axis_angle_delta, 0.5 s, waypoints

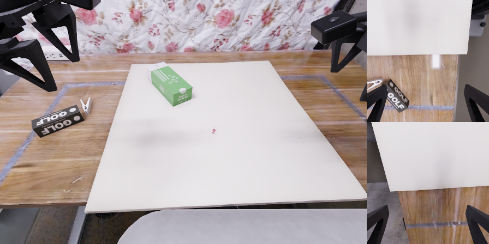R 350 -249 229, 0 0 -100, 100 -3 0, 89. L 334 259 262, 0 -17 -99, -100 -3 1, 89. Base. Camera 65 59 415, 69 0 -72, 0 -100 0

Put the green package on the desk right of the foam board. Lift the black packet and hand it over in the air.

right position: 0.0 0.0 0.0; rotation: -0.09 -0.95 -0.31 0.1
left position: 0.0 0.0 0.0; gripper: 8.9
base: 2.4 0.2 0.0
